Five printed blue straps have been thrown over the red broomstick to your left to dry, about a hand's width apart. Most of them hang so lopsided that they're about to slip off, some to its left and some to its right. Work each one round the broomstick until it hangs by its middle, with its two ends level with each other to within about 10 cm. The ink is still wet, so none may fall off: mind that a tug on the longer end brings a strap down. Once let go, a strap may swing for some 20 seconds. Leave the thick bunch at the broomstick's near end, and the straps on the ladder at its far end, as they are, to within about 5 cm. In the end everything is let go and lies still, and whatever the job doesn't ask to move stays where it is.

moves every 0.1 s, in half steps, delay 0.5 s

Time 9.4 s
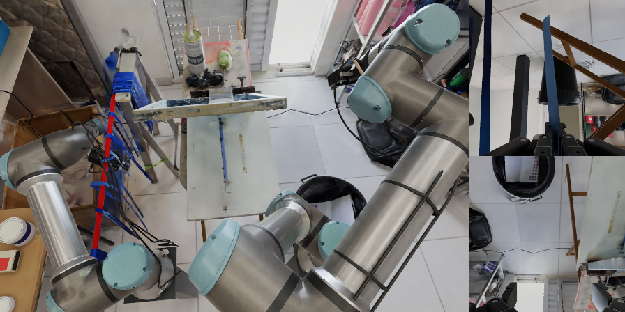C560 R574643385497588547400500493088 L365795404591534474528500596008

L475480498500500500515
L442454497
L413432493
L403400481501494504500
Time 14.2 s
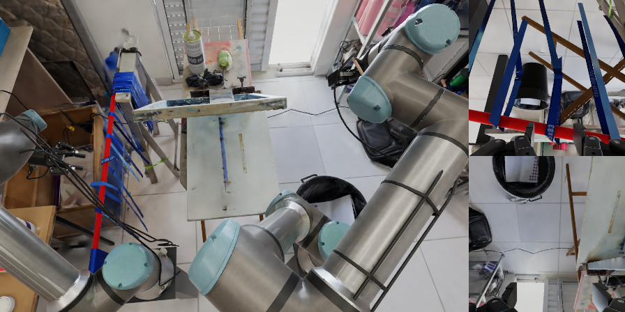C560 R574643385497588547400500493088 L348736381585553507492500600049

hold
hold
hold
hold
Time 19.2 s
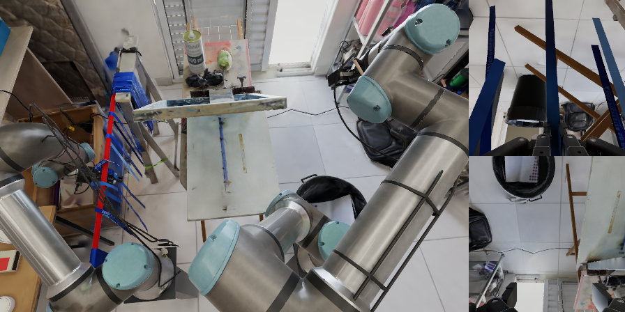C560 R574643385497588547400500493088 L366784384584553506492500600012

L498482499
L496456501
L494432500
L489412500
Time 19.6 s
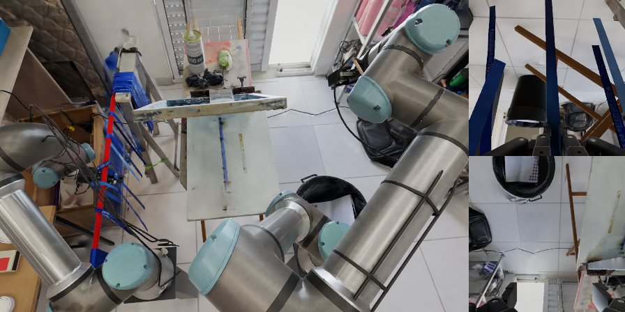C560 R574643385497588547400500493088 L366784384584553506492500600012

L488400498
L482392498
L477390498
L475388498
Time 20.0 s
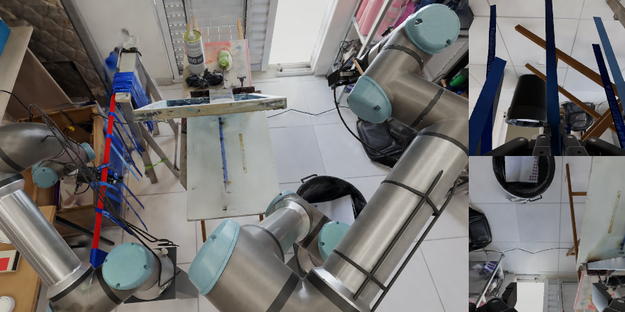C560 R574643385497588547400500493088 L366782384585553506493500600012

L475386498
L485388499
L497390501
L504408501
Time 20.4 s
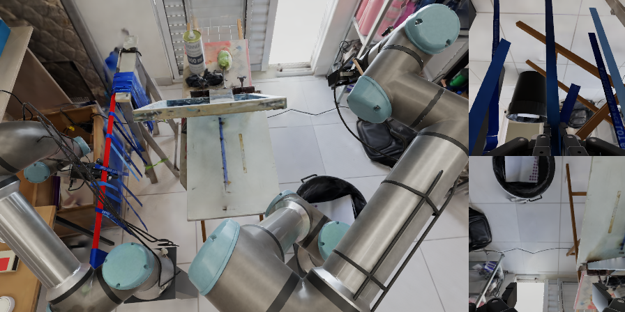C560 R574643385497588547400500493088 L364770384585553506493500600012

L508424501
L510450501
L508468501
L504482499
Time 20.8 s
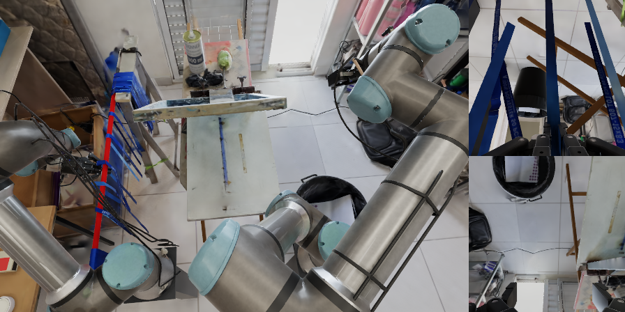C560 R574643385497588547400500493088 L362757383585553506493500600012

L502488501
L500492500
L500494500
hold
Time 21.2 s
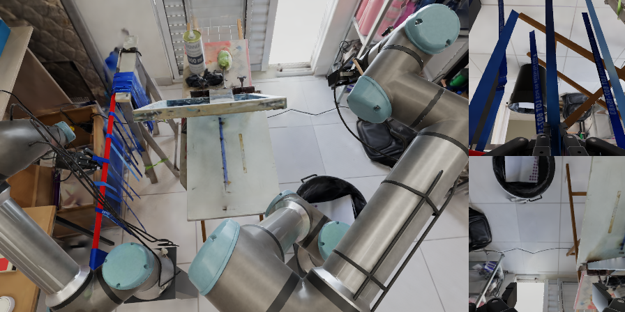C560 R574643385497588547400500493088 L363749384584553506492500600012

hold
hold
hold
hold
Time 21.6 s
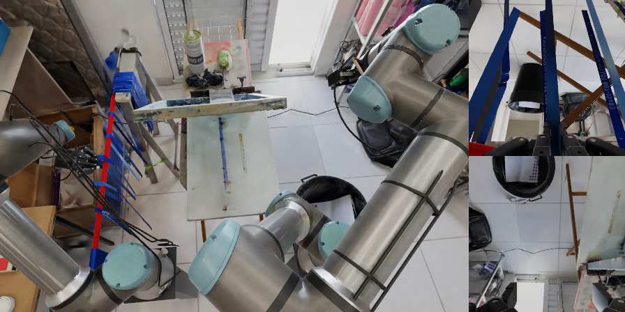C560 R574643385497588547400500493088 L363748383584553506492500600012

hold
hold
hold
hold
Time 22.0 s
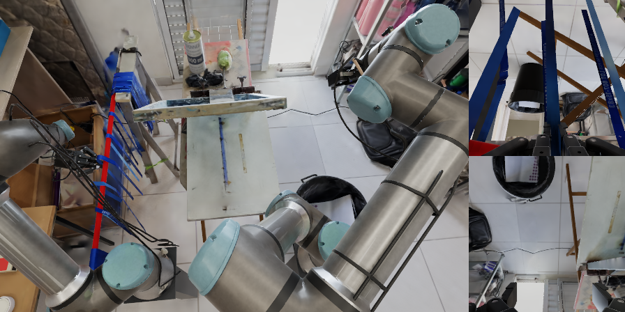C560 R574643385497588547400500493088 L363748383584553506492500600012

hold
hold
hold
hold
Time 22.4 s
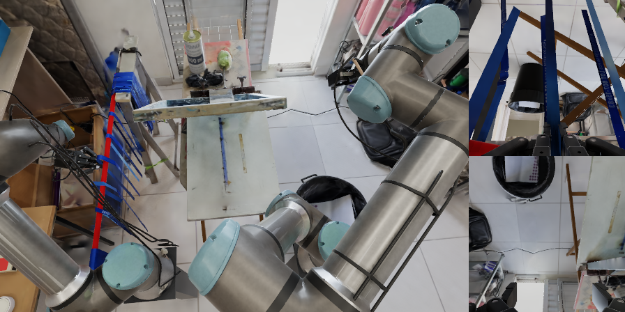C560 R574643385497588547400500493088 L363748383584553506492500600012

hold
hold
hold
hold
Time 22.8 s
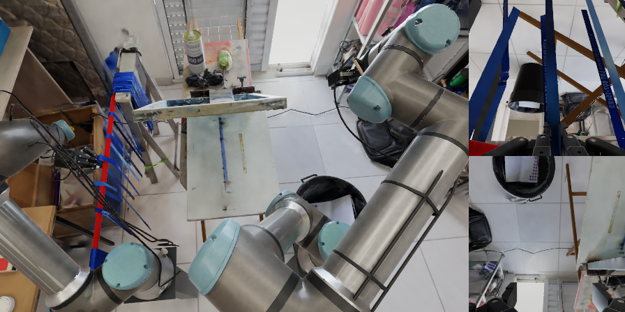C560 R574643385497588547400500493088 L363748383584553506492500600012

hold
hold
hold
hold
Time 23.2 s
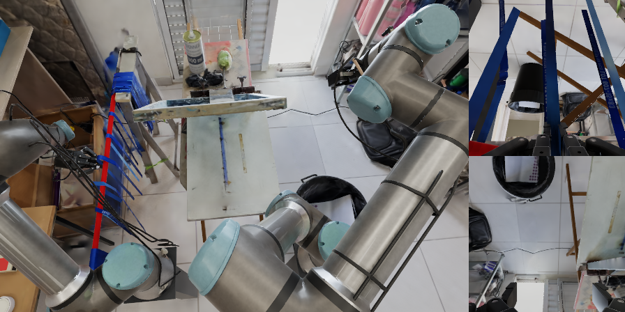C560 R574643385497588547400500493088 L363748383584553506492500600012

hold
hold
hold
hold
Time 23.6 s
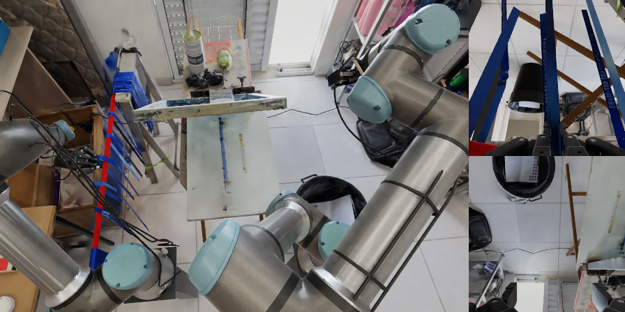C560 R574643385497588547400500493088 L363748383584553506492500600012

hold
hold
hold
hold
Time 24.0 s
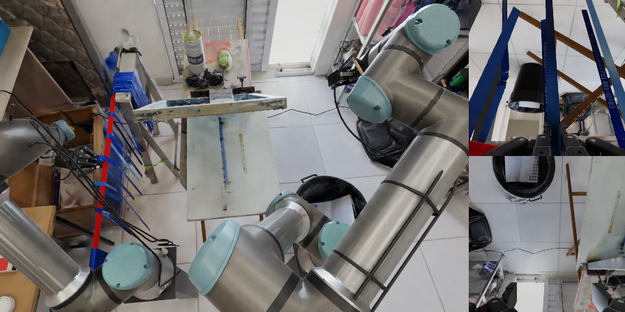C560 R574643385497588547400500493088 L363748383584553506492500600012

hold
hold
hold
hold
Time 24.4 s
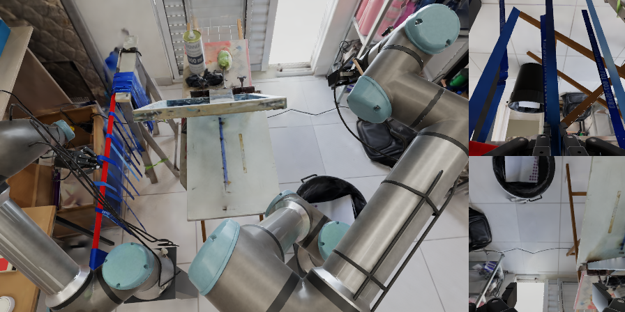C560 R574643385497588547400500493088 L363748383584553506492500600012

hold
hold
hold
hold
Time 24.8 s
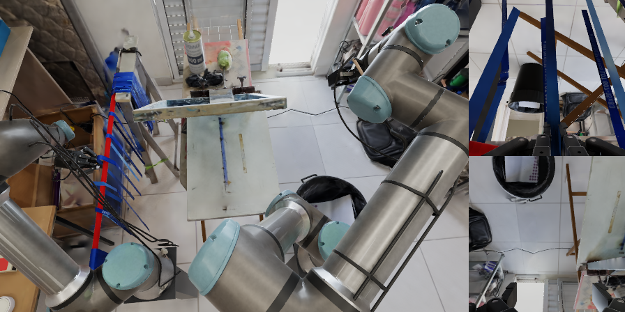C560 R574643385497588547400500493088 L363748383584553506492500600012

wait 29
L504506501
L508512501
L510518501
L515524501
L513522500498500499538
L509516499498500499538
L507510498498500499538
L504506499500500500538
L491496497500500500527
L478486496500500500513
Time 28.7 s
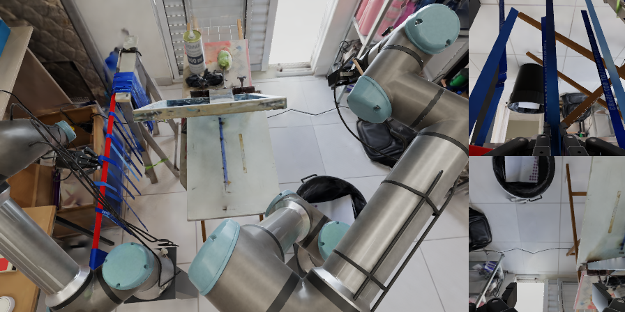C560 R574643385497588547400500493088 L364750384584553507492500600012

L443462493
L412438490
L406422471498500518500
L410412454496500535500
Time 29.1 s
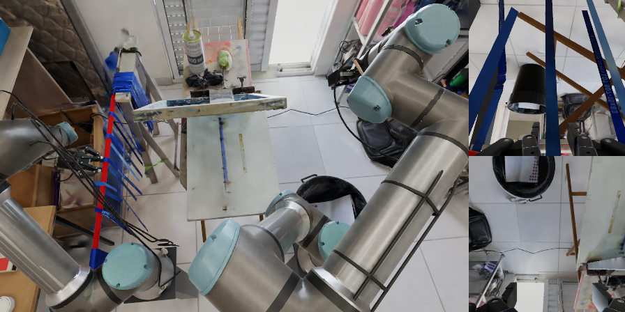C560 R574643385497588547400500493088 L365750384584553507492500600050

L437416433496500554500
L460426420494500566500
L490448407494500572500
L512466400494498576500
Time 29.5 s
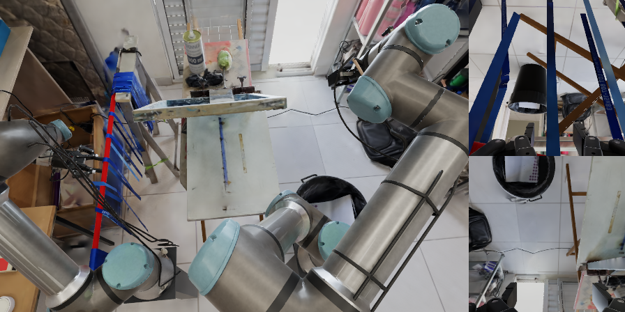C560 R574643385497588547400500493088 L358746383584554506492500600049

L526480403495498575500
L533490406496498571500
L529496423497498556500
L525498441497500544500
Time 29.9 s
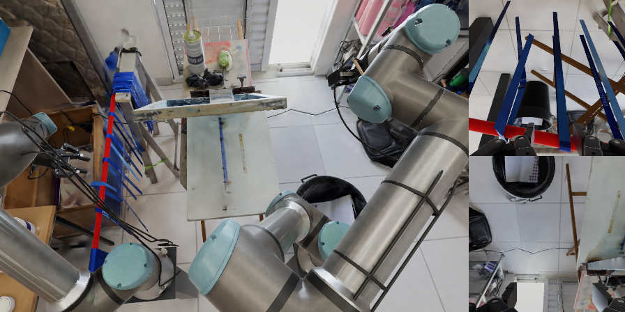C560 R574643385497588547400500493088 L351736375570571505493500600049

L516500461499500527500
L511500476498500516500
L505500487499500508500
L502500494
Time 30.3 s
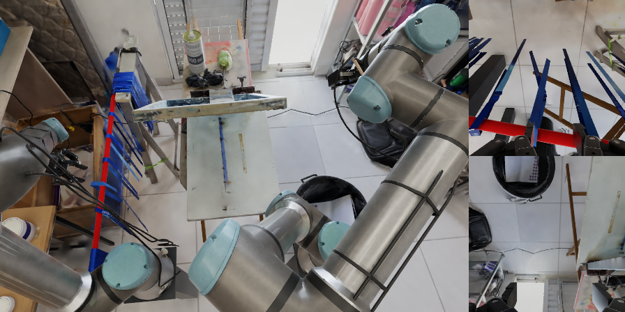C560 R574643385497588547400500493088 L354734363545589503493500600049

hold
hold
hold
hold
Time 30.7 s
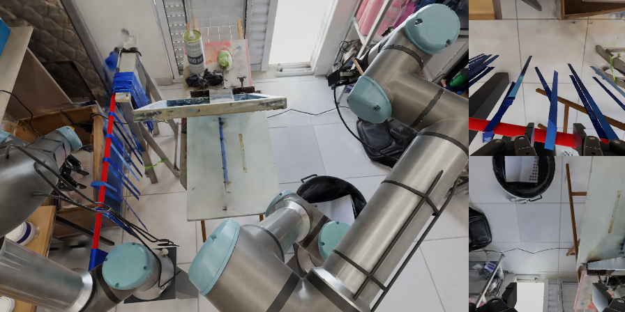C560 R574643385497588547400500493088 L356734359535594503492500600049

hold
hold
hold
hold
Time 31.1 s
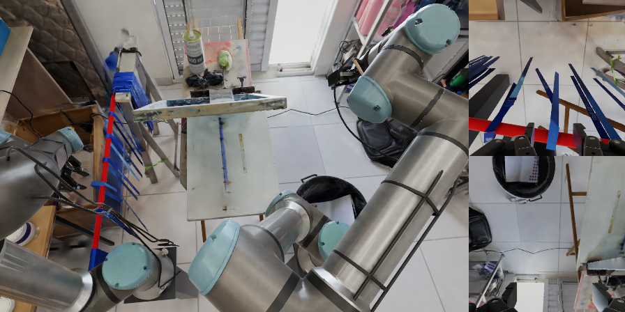C560 R574643385497588547400500493088 L356734359534594502492500600049

hold
hold
hold
hold
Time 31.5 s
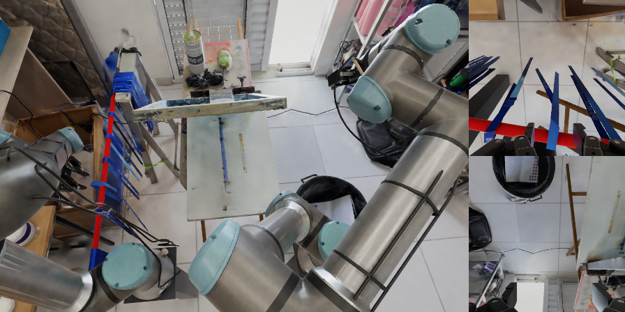C560 R574643385497588547400500493088 L356734359534594502492500600049

hold
hold
hold
hold
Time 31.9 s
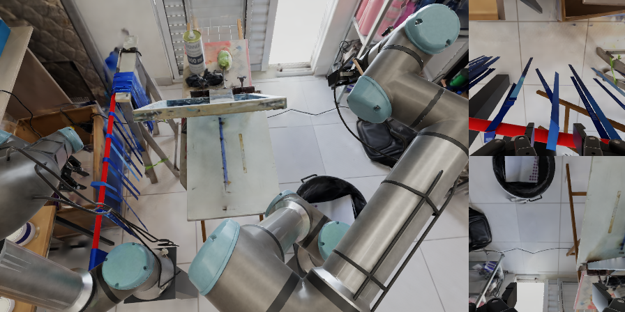C560 R574643385497588547400500493088 L356734359534594502492500600049

hold
hold
hold
hold
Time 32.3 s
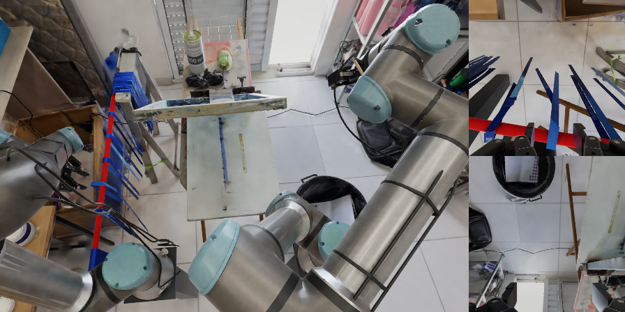C560 R574643385497588547400500493088 L356734359534594502492500600049

L504514499
L508528501
L518556504
L526578505
L530590506
L530592506
L526578505
L522562504
L514540503499500502460
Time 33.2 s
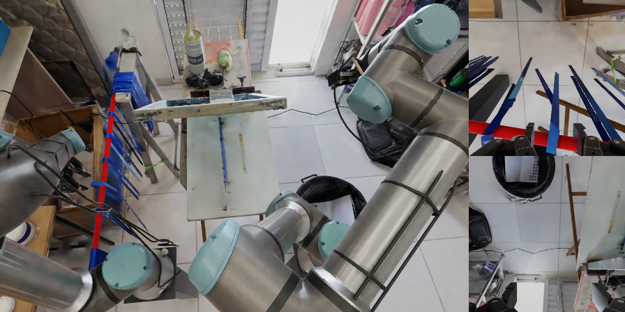C560 R574643385497588547400500493088 L357738359534594502492500600049

L510524501499500502460
L506514500499500502460
L504508499
L503504499500500500464
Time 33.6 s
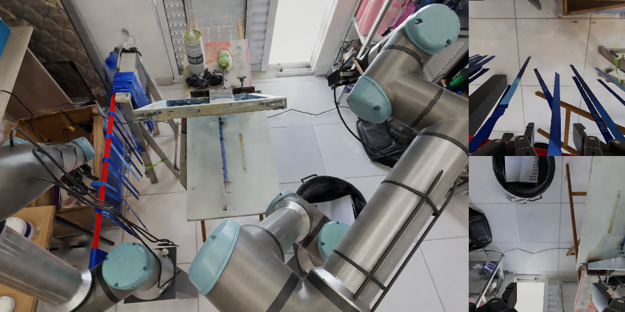C560 R574643385497588547400500493088 L360748360534594502492500600049

L503502499500500500479
L500502500500500500491
L500500500500500500491
L500500500500500500492
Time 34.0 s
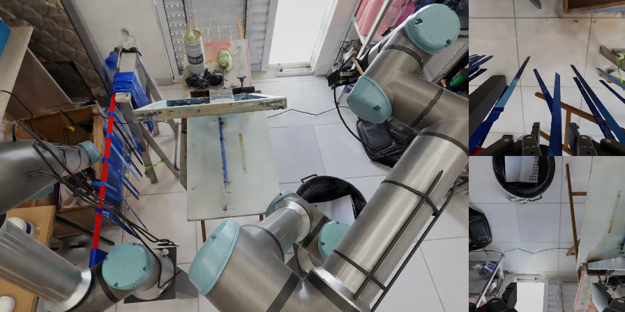C560 R574643385497588547400500493088 L361751360534594502492500600021

L500508500501498498492
L499516502501496498492
L501538504501492498492
L500558506501486496492
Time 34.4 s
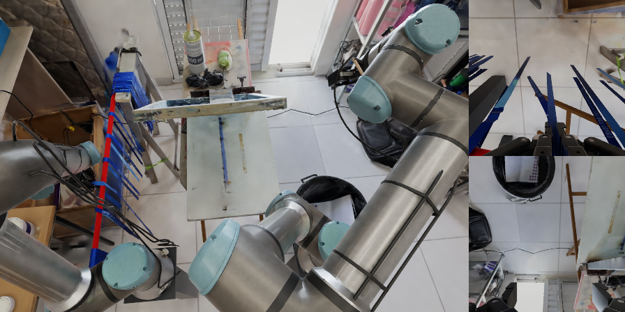C560 R574643385497588547400500493088 L361751360534594502492500600009

L499576508499482496492
L498586512500480494492
L498592512500478494491
L500596513500476494491
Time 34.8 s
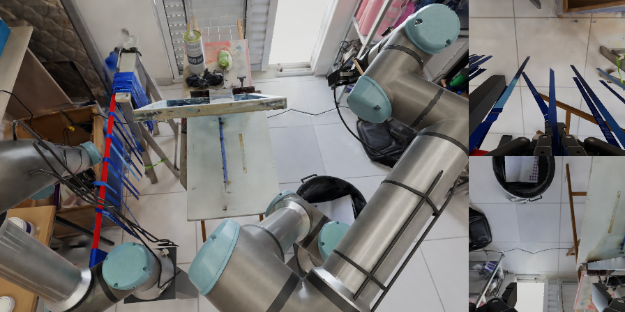C560 R574643385497588547400500493088 L361752360534594503492500600009

L502598513502476494491
L504600514502476494491
L505600515502476494491
L506600513502476494491
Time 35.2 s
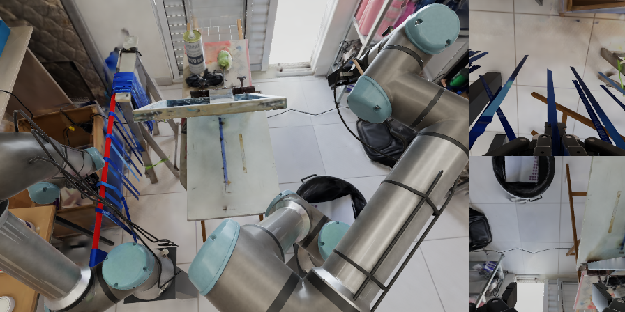C560 R574643385497588547400500493088 L361761362536593506484500599010

L506596513501478496491
L506594513501478496491
L505578510501482496491
L506564508501486496491
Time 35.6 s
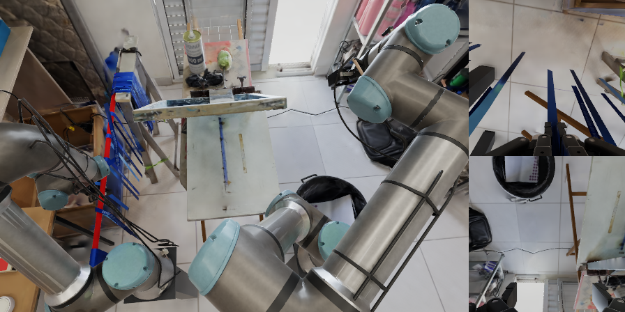C560 R574643385497588547400500493088 L362773363537592510475500597010

L502542507501490498491
L501524504501494498491
L499512504
L499506504
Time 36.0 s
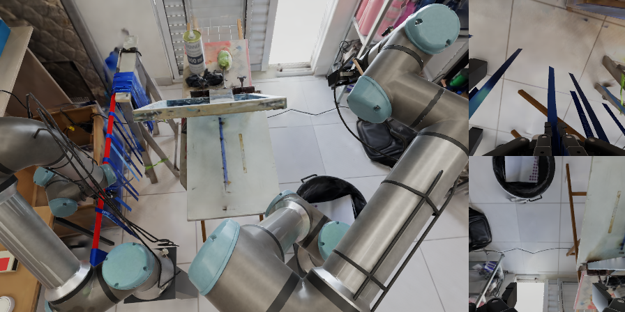C560 R574643385497588547400500493088 L363786365538592514465500594010

L497502503
hold
hold
hold
